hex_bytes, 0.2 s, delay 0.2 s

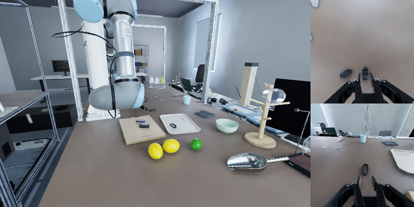R -87 430 1207, 73 57 38, 46 1 -89, 42. L -262 430 1654, 0 100 0, -74 0 -67, 33. Camera 464, 0 31 95, 100 0 0

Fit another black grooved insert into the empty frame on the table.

84280288B7FA7FF8058628017FC8168008008009DD
